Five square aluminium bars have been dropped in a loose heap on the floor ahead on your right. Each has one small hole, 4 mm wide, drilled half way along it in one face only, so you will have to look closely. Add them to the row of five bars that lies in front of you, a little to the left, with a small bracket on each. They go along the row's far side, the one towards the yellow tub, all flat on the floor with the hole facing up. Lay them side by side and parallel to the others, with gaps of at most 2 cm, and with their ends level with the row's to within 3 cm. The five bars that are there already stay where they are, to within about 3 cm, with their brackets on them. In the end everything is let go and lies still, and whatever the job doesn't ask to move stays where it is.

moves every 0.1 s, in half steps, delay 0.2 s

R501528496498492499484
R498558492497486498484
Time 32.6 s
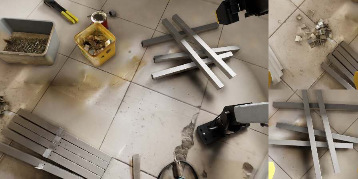C566 R574596353483588543593500536094 L369595272483588545594500535094

R494604487495480497477
R492630483496478499485
R493648481496478499484
R492652483496480499491
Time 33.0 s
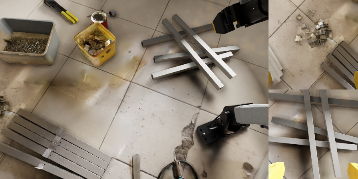C566 R574612352482590539590499543064 L369595272483588545594500535094

R494642484497484501492
R494630487496488502500
R495590489498492503500
R497558491
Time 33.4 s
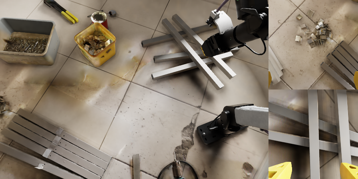C566 R573639351481592536587499550052 L369595272483588545594500535094

R496528495
R497512498
R497502501
R496500502
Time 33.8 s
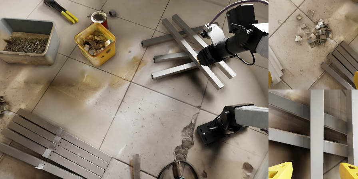C566 R574646349481592534586499551052 L369595272483588545594500535094

hold
hold
hold
hold
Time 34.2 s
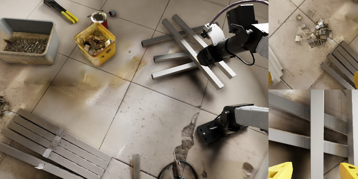C566 R573646350480592535586499552052 L369595272483588545594500535094

hold
hold
hold
hold
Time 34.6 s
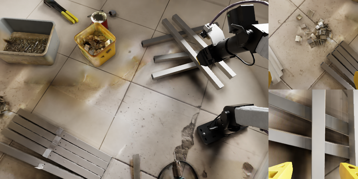C566 R573646349479591535585500552052 L369595272483588545594500535094

R503514499
R506528499
R508550496
R509566494497502501500
R506570492
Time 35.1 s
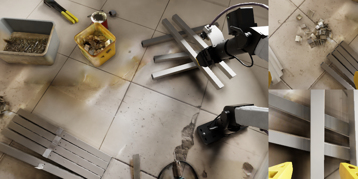C566 R574650350478591536586500551052 L369595272483588545594500535094

R504566491
R502548494
R501536496
R499520497498500499489
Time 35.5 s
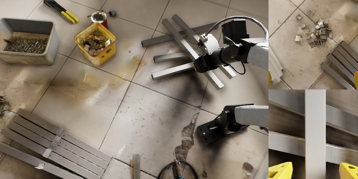C566 R574661349479591536586500551052 L369595272483588545594500535094

R499510497498500499489
R499504497498500499495
hold
hold
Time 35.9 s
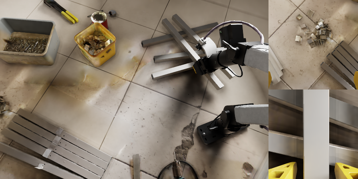C566 R575663349479591535586501551042 L369595272483588545594500535094

hold
R500502500500500500460 L522500500502502494500
R500500500501500498460 L542500502502502487500
R500500500500500500479 L586502505502502472494
R500500500500500500479 L622502512505502460494
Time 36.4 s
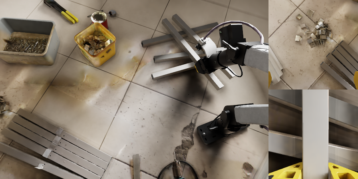C566 R575663349479591535586501551022 L371595272485589544594499535094

R500470507503500499479 L646498519509500451493
R498440511507500500490 L657492521513496444495
R491394511511500502490 L664490518511494440493
R483362510512498503490 L664488518511494437495
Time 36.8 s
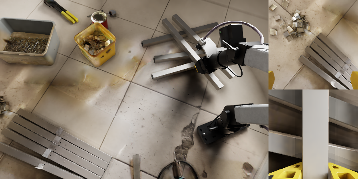C566 R575662348479592533586502551022 L391597275505590544594480529085

R456346497523502513490 L666488515507492435493
R436354474526504522490 L665490512504492433495
R416390434518508534490 L664490507500492432493
R410420415511514541490 L662490503497494433495
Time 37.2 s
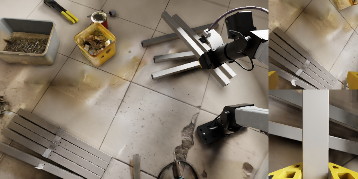C566 R569644343475590535584503554022 L418598280530581550585453524076

R400428409504514551490 L659490500494494433493
R400438402494516556490 L654490500491494434495
R403440401483516558490 L650496502489494437492
R405440405477518559490 L647502507487496441494
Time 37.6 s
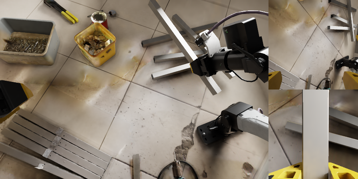C566 R551631328453579540579518558022 L445597285555565553566428519067

R406440410468518558490 L629504505484496448494
R409442413460516555490 L611510507484496456500
R407444416451512551490 L576510505485494468500
R405444415446508548490 L550506505488494478500
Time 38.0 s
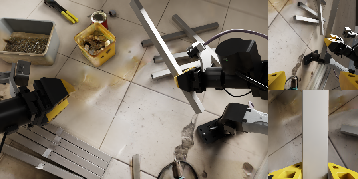C566 R533621309428564528565548558022 L470596287573545551542411517059

R404444414439502544490 L524504504491494489500
R404440409434496540490 L511502502494496494500
R416448417436492531490 L504500501
R425454421440486525490
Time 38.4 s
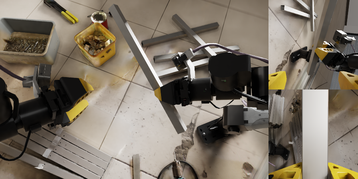C566 R515612294412547510546577544022 L475598287576541550534409523059

R446460440452488518490 L504498501
R465458452464490514490 L504498501
R483460472478494512490
R490460483486496510490
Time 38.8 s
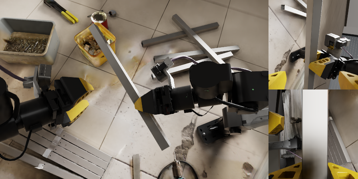C566 R504611284409541493538589525022 L476597287576541551533409523059

R494460491493498510490
R494460494496498509490
R495458497498500511490
R495458497499500512490
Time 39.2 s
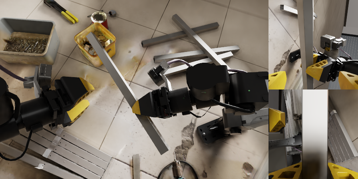C566 R504612283409541490538590520022 L476597287576541551533409523059

R495464497501500510490
R497472498500500507490
R500484500
R502492501
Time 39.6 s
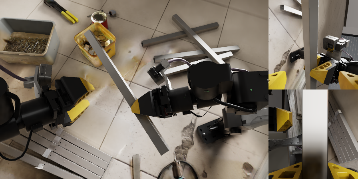C566 R503608282408537489535592520022 L476597287576541551533409523059

hold
hold
hold
hold
hold
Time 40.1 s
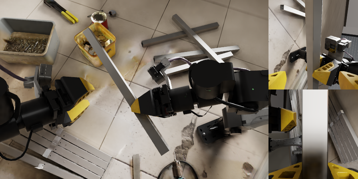C566 R503607282408537489534592520022 L476597287576541551533409523059

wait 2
R504492501496500507490 L501482496508498491500
R509482504491502513490 L500464493514498483500
R511448498480502530490 L499444490524496468500
R511432491471500540490 L501420488534496453500
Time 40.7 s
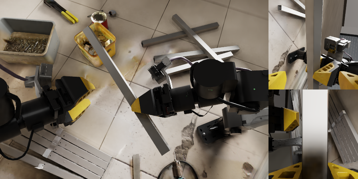C566 R503602282405531489529594518022 L477597288577536552530407520059

R509424489460502548490 L505424489534496446500
R508422491455502549490 L511442495528498447500
R500430493451502544490 L511450498524500446500
R491438496449502540490 L511450502522504445500
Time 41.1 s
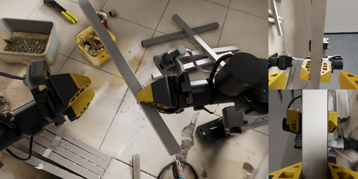C566 R505580280401491487491600503022 L479582287582496557499400494059

R487426501448504545490 L514450504521508444500
R488416504447504546490 L516446506521510444500
R486430507453504538490 L516456506519512450500
R486432510458506534490 L514462507516514455500
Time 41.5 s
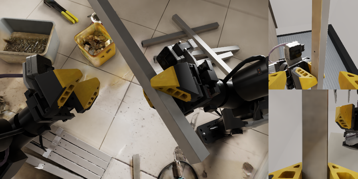C566 R507559277413452491454586479022 L482570287575455548464411472059

R489448512469506525490 L512462508512512465500
R487470513477506513490 L507456504509510472500
R483496510486506503490 L501458503507506483500
R486506507491504499490 L499464502505504489500
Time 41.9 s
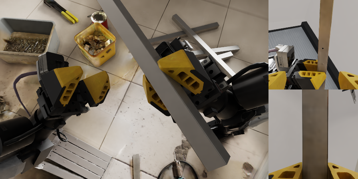C566 R507547277424435502438570465022 L485568288567437540446422468059

R485510504496502495490 L497470501504502493500
R486510503 L497474501504500493500
R487510501 L497474501504500493500
R486510500 L497474501503500495500
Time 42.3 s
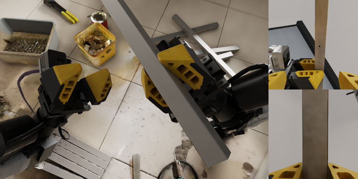C566 R507546278425434505437568464022 L485566288566435539443424469059

R488510499 L498480499
R491508499 L498488499
R494506501 L498492499
R496504499 L500494500
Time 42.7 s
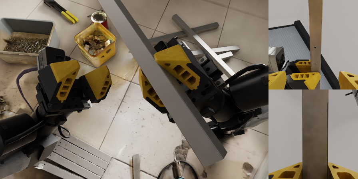C566 R506547278424435506438569463022 L484564288564433537442425468059

R497504501 L500496500
R498502499 L498496499
hold
hold
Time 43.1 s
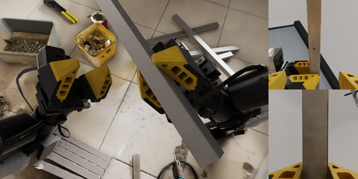C566 R505547278424435505438570463022 L485564288565434538442425468059

L497496498
L497496498
L497496498
L497496498
L497496498
L511484505501500498505
L523472513498500499505
L538456518501500498505
L548454525
L554458531
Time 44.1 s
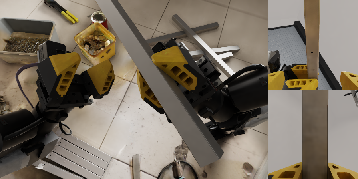C566 R505547278424435505438570463022 L487558289564433537441426468064

L559470537499498502500
L553482533
L548492530
L533506522498498503475
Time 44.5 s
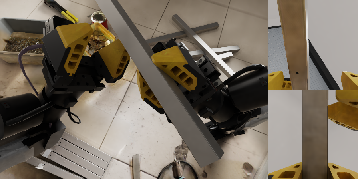C566 R505547278424435505438570463022 L493548292563431536439427468065

L524516518498498503475
L519522515498498503487
L511514512
L511514512
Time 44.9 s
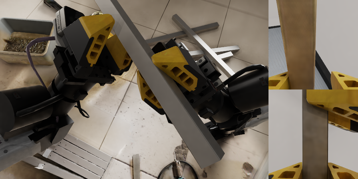C566 R505547277424435505438570463022 L497546294564432537440427469041

L509514511
L509516508
L507514507
L505510503
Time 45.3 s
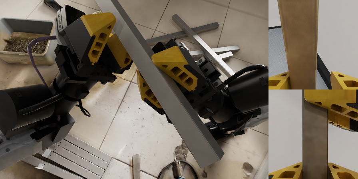C566 R505547278424435505438570463022 L498547295563432537440427469041

L503504499
hold
hold
L501500498499500502460
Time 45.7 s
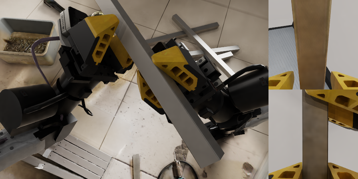C566 R505547278424435505438570463022 L498548296564433538440426468041

L501500498499500502460
L500500500499500502478
L501500498499500502478
R500500500500500500521 L501500498499500502478
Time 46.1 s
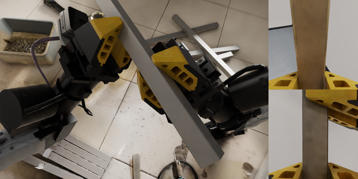C566 R505547278424435505438570463022 L498548296563432538440426468023

R500500500500500500521
R500500500500500500517
L495494497
R515518510502502501500 L495494497
R529534522 L497496498
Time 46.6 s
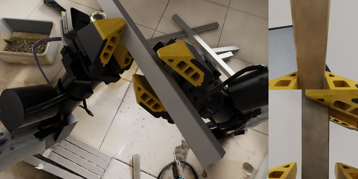C566 R505547278424435505438570463042 L499549296564434538441425469023

R550568533511512491500 L474508492
R562588544519522482500 L451522484501498498490
R564590552536540468500 L437564487482492517490
R560584557547554459500 L430590494464486532490
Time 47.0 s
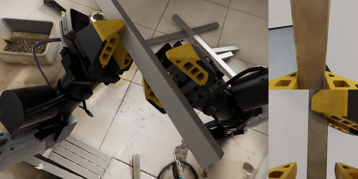C566 R512555283421439508439574470042 L497551295564434538441425469023

R560578562556560453500 L425600498453480541490
R562574566558564450500 L424598495454478544490
R566562571558564450500 L425598498454478544490
R567552572558564450500 L424600502454476544490
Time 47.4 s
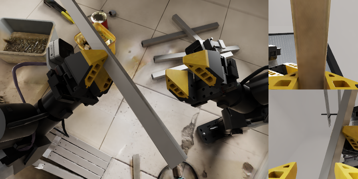C566 R523568292411458517459591505042 L488571293575467557466407490023

R569550573556558446500 L429590505454478544490
R575544572555554443500 L431582506457478543490
R578540574552548441500 L435586511456478545490
R576544570548544439500 L440582518456480545490
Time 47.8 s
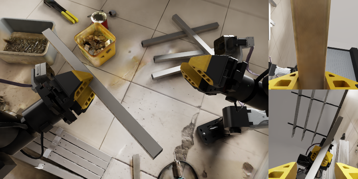C566 R532583303408486537501593538042 L477592292572513568497402522023

R570552568541534431505 L440576518457480543490
R561560563536524425505 L442578519454482544490
R561562560528514422500 L442590519451484544490
R555566554523502419500 L442596521450484546490
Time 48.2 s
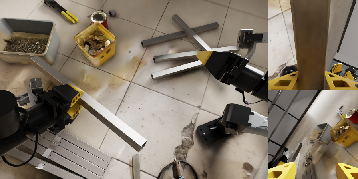C566 R545594316421510560545577546045 L467608290558550564519415549023

R553574554512492417500 L444598518448486545490
R551576556508484416500 L447598518447490546490
R555578561500478418500 L446602517446492545490
R564580569494476419500 L446604517446492545490
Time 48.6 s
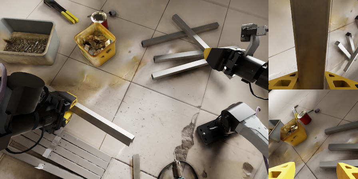C566 R559609329443541571580546537046 L457626289535583543535446576023

R570582576488474425500 L451598515451494541490
R575584579482472430500 L457590514454496536490
R577584583477470441500 L467564514468498527490
R584584587474470449500 L472544513478498519490
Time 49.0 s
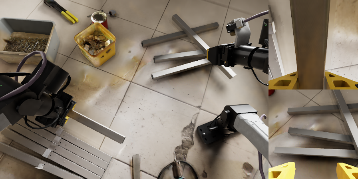C566 R572627343464572559591512540046 L449645289508599509543489590023

R578574581475472462505 L482520512491498511490
R571566574478474471505 L487510513498496506490
R550536558489478481500 L488508511499496504490
R537524542494484487500 L489508509499496504490
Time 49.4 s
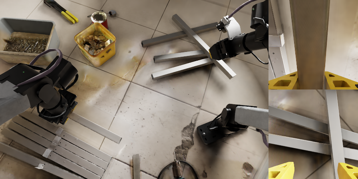C566 R584642355474589537587504550050 L447650289502600500543499590023

R522508524500490493500 L489508509498496503490
R514500514502496494500 L489508509498496503490
R509496511 L490508508
R508496510 L493506503
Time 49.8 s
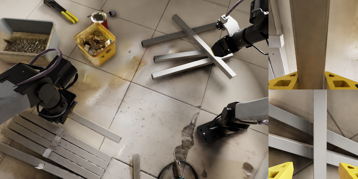C566 R588646359476591532583502556050 L446650290501600500543499590023

R506496509
R507496507
R506498506
R505500503
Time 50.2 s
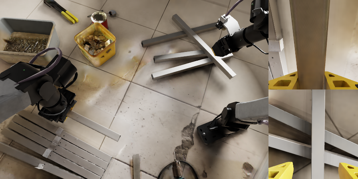C566 R588645360476591533582501557050 L446650291500600500542500591023

hold
hold
hold
hold
